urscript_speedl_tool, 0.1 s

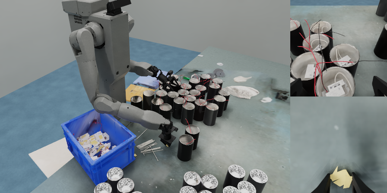R 159 1198 1151, 11 98 15, 76 1 -65, 27. L 230 949 1510, 77 38 -52, -57 0 -82, 89. Camera 1212, 0 56 83, 100 0 0

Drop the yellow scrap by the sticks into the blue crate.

speedl(in_tool([0.012, -0.011, -0.088, 0.03, -0.01, 0.01]), a=5) # right
rq_move(255) # right
speedl(in_tool([0.000, 0.000, 0.000, 0.00, 0.00, 0.00]), a=5) # left
rq_move(2) # left
